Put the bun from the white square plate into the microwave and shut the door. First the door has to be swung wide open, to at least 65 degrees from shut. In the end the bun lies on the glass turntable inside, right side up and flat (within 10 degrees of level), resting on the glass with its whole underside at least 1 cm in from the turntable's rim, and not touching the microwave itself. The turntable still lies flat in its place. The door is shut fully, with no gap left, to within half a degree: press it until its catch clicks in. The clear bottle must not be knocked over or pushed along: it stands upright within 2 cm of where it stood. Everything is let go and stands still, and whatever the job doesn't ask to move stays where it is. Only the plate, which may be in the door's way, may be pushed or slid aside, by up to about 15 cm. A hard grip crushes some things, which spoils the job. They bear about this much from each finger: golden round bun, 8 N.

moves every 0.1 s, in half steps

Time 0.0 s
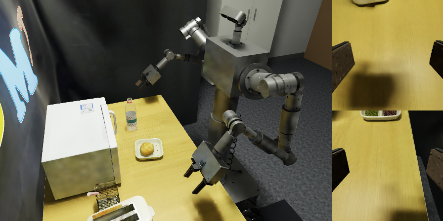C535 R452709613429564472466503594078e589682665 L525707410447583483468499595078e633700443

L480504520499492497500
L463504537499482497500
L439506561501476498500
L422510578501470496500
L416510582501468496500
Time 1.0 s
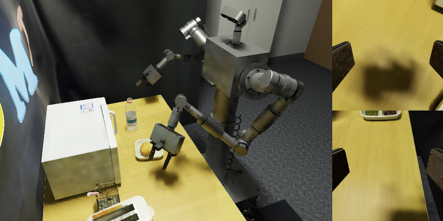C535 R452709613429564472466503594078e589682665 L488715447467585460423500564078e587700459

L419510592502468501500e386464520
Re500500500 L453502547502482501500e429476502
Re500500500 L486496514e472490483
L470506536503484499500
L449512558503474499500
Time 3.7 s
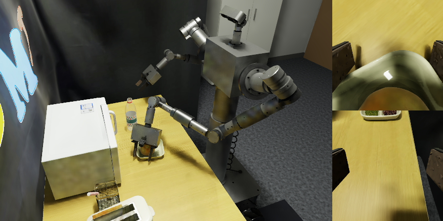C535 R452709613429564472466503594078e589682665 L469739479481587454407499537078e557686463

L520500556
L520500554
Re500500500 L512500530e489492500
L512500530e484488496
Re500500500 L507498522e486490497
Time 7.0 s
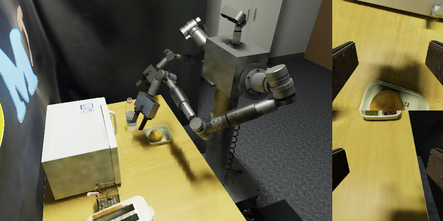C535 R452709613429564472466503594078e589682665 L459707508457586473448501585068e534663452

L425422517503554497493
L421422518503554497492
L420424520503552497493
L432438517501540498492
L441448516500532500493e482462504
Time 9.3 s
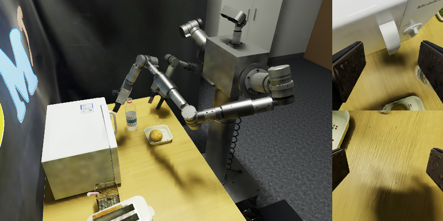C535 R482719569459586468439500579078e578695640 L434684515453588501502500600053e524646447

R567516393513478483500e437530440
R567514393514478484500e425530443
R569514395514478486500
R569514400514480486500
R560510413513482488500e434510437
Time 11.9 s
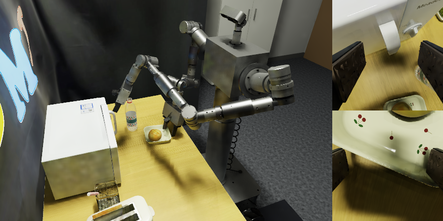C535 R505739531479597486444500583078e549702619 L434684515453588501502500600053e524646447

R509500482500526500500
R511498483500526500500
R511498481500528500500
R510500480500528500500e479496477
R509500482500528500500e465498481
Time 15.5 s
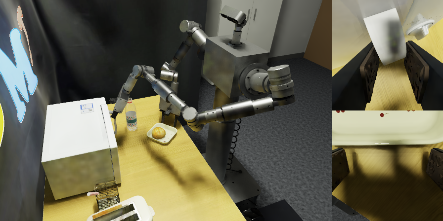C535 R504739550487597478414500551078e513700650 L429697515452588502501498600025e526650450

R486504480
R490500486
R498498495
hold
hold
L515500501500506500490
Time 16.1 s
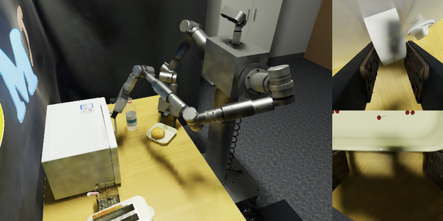C535 R502740548487597479414499550078e512700649 L429697515452588502501498600025e526650449

L528500504500512500490
L548502503499518497490
L563502504499522497490
R502474505495502502500 L585502501500530500490
R505446510489502507500 L606504496500538500490
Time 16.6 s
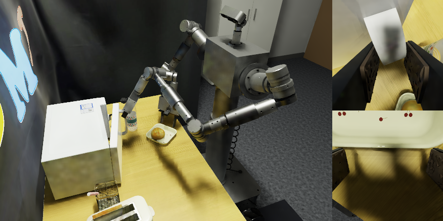C535 R503735547486596475413500550078e512700650 L447697517454588512523499597025e532658438

R498438499478504513500 L616508485501540498490
R491440490470506519500 L616504479500542500490e555554431
R485458482469504521500 L612506467498540499490e560552430
R480472478469504521500 L611504460498542499490
R478482473467504520500 L604506449501540498490
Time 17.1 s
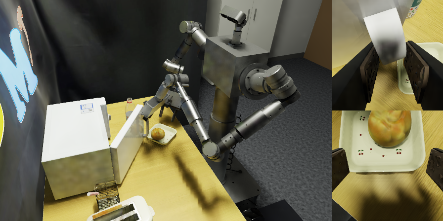C535 R500723542469581451416500554078e516698662 L477698510462588528558499581025e546670418

R476490472467504520500e537488567 L606502445500542500490
R476496472469502521500e539488557 L597504434500540500490
R475498469469504521500 L595502428501542498490
R474500471471504521500 L585504420499540497490e588508424
R474498471471502521500 L580504417500540500490e592506430
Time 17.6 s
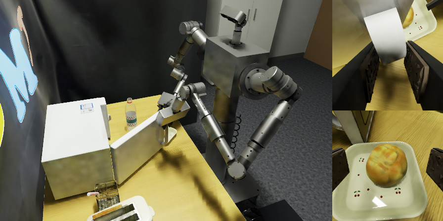C535 R493721533453555431417501556078e525695675 L502698492477589540585499553024e565672396

R482502479477502517500 L567502422500534500490
R487502484484502513500 L554500430500530500490
R493502491493500506500 L537500447500520500490
L523500460500516500490
L510500478500506500490
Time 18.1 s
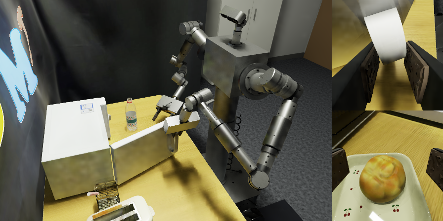C535 R490722531449545427418499557078e530694678 L513699478486589544594499533024e580670385

L504500495
hold
hold
hold
R496518482
R490538462
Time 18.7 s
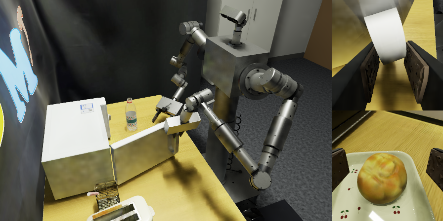C535 R489725529449545427418499557078e530695677 L513699477486589544595499532024e581669384

R491540467
R494536481
R496532492
R499530497
R501516498498500499488e515502499
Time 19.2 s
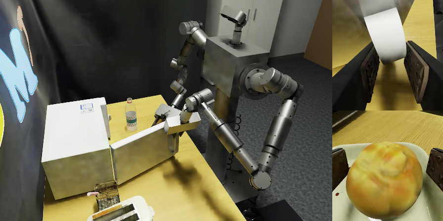C535 R488733525449545426418499557074e531697672 L513699477486589544595499532024e581669384

R501504498498500499488e513502499
hold
hold
hold
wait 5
R500500500500500500511
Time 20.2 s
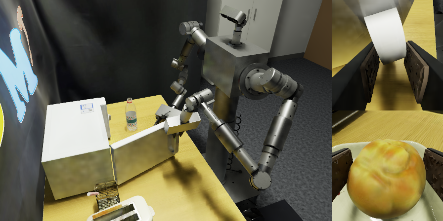C535 R488734525449544426418500557071e533697672 L513699477486589544595499532024e581669384

R500500500500500500511
hold
hold
hold
hold
R500500500500500500488
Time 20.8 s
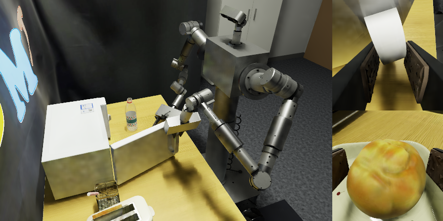C535 R488734525449544426418500557074e533697672 L513699477486589544595499533024e581669384

R500500500500500500488
R500500500500500500495
hold
hold
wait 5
R500500500500500500511
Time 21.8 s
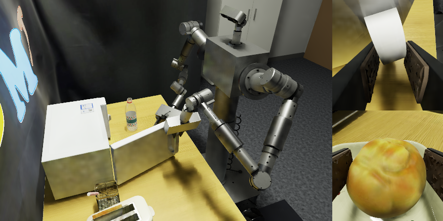C535 R488734525449544426418500557070e533697672 L513699477486589544595499533024e581669384

R500500500500500500511
hold
hold
hold
hold
R500500500500500500487
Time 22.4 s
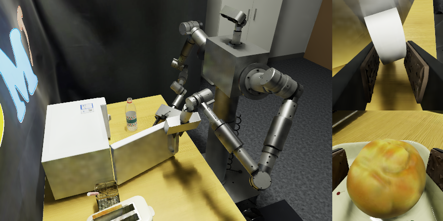C535 R488734525449544426418500557073e533697672 L513699477486589544595499533024e581669384

R500500500500500500487
R500500500500500500495
hold
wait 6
R500470500
R500440500
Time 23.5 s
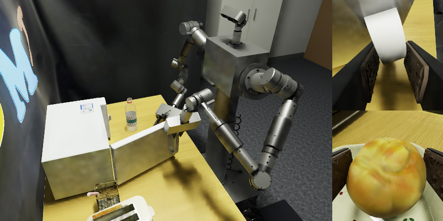C535 R489730525449545426418501557067e532697672 L513699477486589544595499533024e581669384

R500438500
R498450499
R500474500
R500494500e509502499
Re509502499
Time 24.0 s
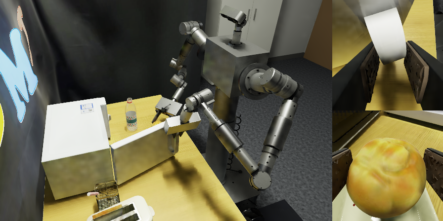C535 R488721525449544426418500557067e529698671 L513699477486589544595499533024e581669384

hold
hold
hold
R480496480500504500500
R460490459499508502500
R436478431497512503500
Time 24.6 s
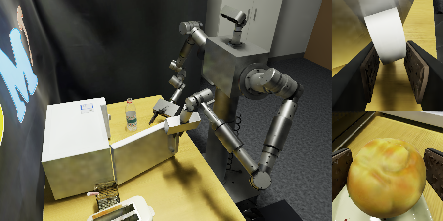C535 R482721519446544428420500560067e529700664 L513699477486589544595499533024e581669384

R422476416497516503500
R414472409495516502500
R412472410495516502500
R406468420496516505500e492504384
R404470430497516503500e490496394
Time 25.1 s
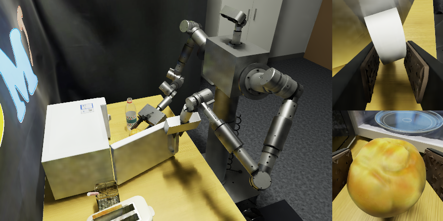C535 R458715498434540437431499572067e523703634 L513699477486589544595499533024e581669384

R401468434497514503500
R395480438499512502500
R405490439497510501500
R413500440497510501500e472472419
R428502448499508502500e478472428
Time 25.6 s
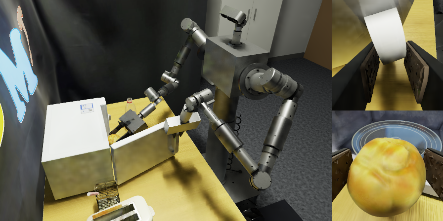C535 R432713483427539444439499579067e514697612 L513699477486589544595499533024e581669384

R439510452500508500500
R442510460500506500500
R447504463499504502500
R446502467499504502500
R444500467500504500500
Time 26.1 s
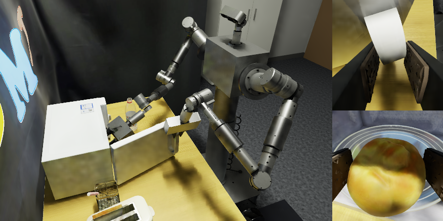C535 R416715473423538448444499583067e506689598 L513699477486589544595499533024e581669384

R442500466
R443504468500504500500
R455506473
R469514480
R481518487e500482477
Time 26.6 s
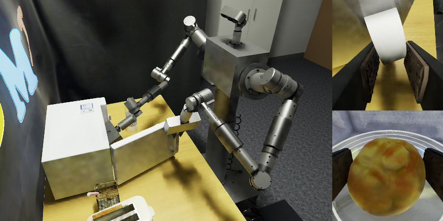C535 R404718467422538450446499584067e500680588 L513699477486589544595499533024e581669384

R490520492e507490481
R498512495
hold
hold
hold
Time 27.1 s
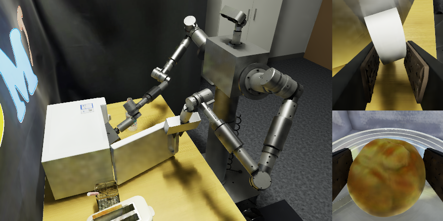C535 R403719466422538450446499584067e500679586 L513699477486589544595499533024e581669384

R500500500500500500511
R500500500500500500511
hold
hold
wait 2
R507482505
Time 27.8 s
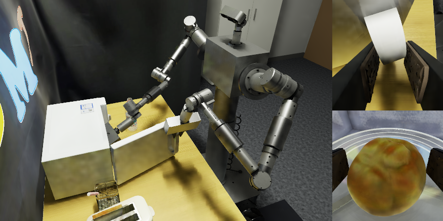C535 R403719466422538450445499584077e501680587 L513699477486589544595499533024e581669384

R515464510
R529476519
R540486523500498500500
R558498534
R569498538500496500500
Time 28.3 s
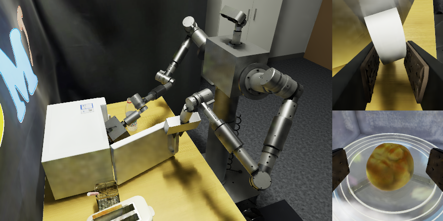C535 R414712471423537448444499583077e508688596 L513699477486589544595499533024e581669384

R588498550500492500500
R597494561501490498500
R598494568501490498500
R602490570499488497500e571542584
R603500568501488496500e569534583
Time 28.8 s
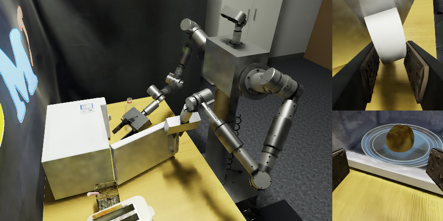C535 R441708486429537440436501576077e524701616 L513699477486589544595499533024e581669384

R606506565501488496500
R604514564503484497500
R601520567506482496500
R592524581506482496500
R583526588503482497500e533496623
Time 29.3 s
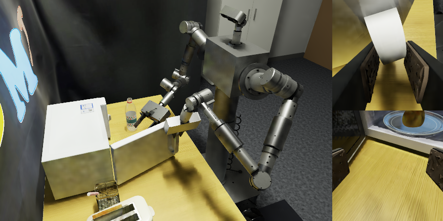C535 R468712504441542431424501565077e535704642 L513699477486589544595499533024e581669384

R569528596503482497500e524486631
R565530596503482497500
R552520583503486499500
R546522572503488499500
R532516552502492501500
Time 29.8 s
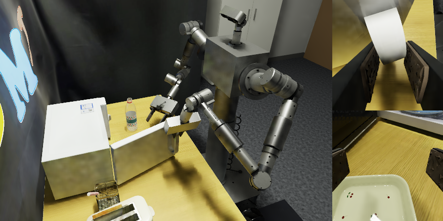C535 R483717525451544424416501555077e538698670 L513699477486589544595499533024e581669384

R523510536502494501500
R512506519
R502502505
hold
hold
L483500523500490500490
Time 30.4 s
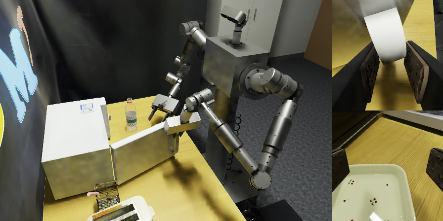C535 R485718529453544424415500553077e538696676 L513699478485589544594499534024e579669386

L467500550500478500490
L443496573502468501490
L432498586502462501490
L419496587500460500490
L416498582500460500490
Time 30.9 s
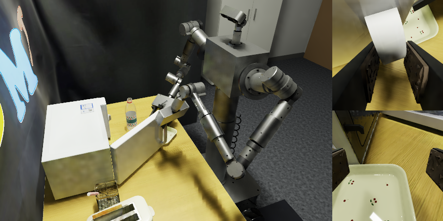C535 R485718529453544424415500553077e538696676 L496698498472588538578498563024e561673401

L410498571499462502490e426510596
L407498568499462502490e433506601
L396498557499462502490
L393496552499462502490
L390496543497462501490
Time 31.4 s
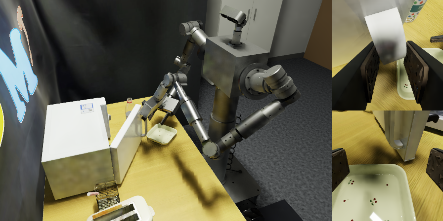C535 R485718529453544424415500553077e538696676 L469698513459588525548497588024e544671426

L391496536497462501490
L387496524497462501490
L387496516497464501490
L398498505497468501490e465462572
L412498502497474501490e471462566
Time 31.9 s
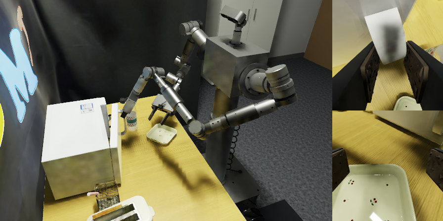C535 R485718529453544424415500553077e538696676 L440697517453588509512497599024e532660445

L433498497498480499490
L450498496498486499490
L461498496497490501490
L466496494497492501490
L482498496
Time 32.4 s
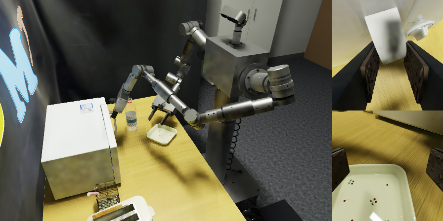C535 R485718529453544424415500553077e538696676 L429697516453588502499497600024e528653453

hold
hold
hold
L498500499497502501520
L499500497497502501520
L499502497500498500512
